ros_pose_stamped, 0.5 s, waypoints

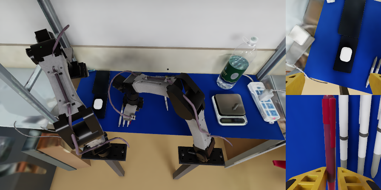R 220 107 43, 2 4 -100, 14 99 4, 11. L 241 353 278, 39 10 -91, 26 -97 0, 76. Camera -198 32 828, 54 3 -84, 5 -100 -1
right_pose: {position: {x: 0.2196, y: 0.1070, z: 0.0433}, orientation: {x: 0.072, y: 0.997, z: 0.021, w: 0.010}}
right_gripper: {position: 0.0106}
left_pose: {position: {x: 0.2410, y: 0.3534, z: 0.2780}, orientation: {x: -0.970, y: -0.127, z: -0.207, w: 0.025}}
left_gripper: {position: 0.0759}

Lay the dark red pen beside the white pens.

right_pose: {position: {x: 0.2128, y: 0.1002, z: 0.0154}, orientation: {x: 0.042, y: 0.999, z: -0.004, w: -0.003}}
right_gripper: {position: 0.0050}
left_pose: {position: {x: 0.2412, y: 0.3533, z: 0.2782}, orientation: {x: -0.970, y: -0.126, z: -0.207, w: 0.025}}
left_gripper: {position: 0.0769}
